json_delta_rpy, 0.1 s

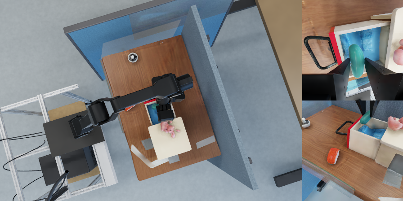R 369 -21 120, -12 -20 -97, -16 -96 22, 21. Camera 300 -86 1290, 3 8 -100, 95 -33 0

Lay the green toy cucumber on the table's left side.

{"arm": {"position": {"x": -0.6, "y": 2.9, "z": 5.6}, "rotation": {"roll": 0.1, "pitch": -1.1, "yaw": -0.9}, "grip": 0.17}}
